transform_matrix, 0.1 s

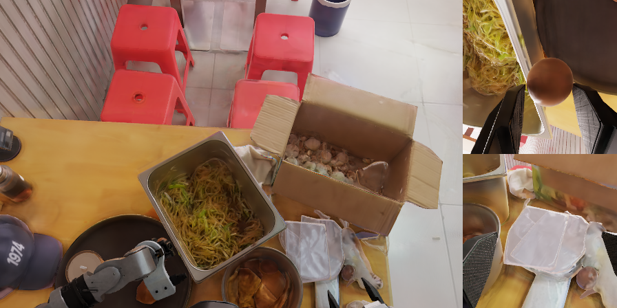R 167 -279 169, 89 37 -26, 37 -93 -5, 82. L 220 150 191, 34 -7 -94, -40 89 -21, 36. Camera 56 -10 1092, 42 1 -91, 6 -100 1
right matrix: 0.261 0.371 0.891 0.167 0.050 -0.927 0.371 -0.279 0.964 -0.052 -0.260 0.169; gripper: 0.082
left matrix: -0.850 -0.401 0.342 0.220 -0.449 0.891 -0.070 0.150 -0.277 -0.213 -0.937 0.191; gripper: 0.036

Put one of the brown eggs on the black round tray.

right matrix: 0.261 0.372 0.891 0.167 0.051 -0.927 0.372 -0.279 0.964 -0.052 -0.260 0.169
left matrix: -0.866 -0.335 0.370 0.239 -0.370 0.929 -0.025 0.200 -0.335 -0.159 -0.929 0.137; gripper: 0.031
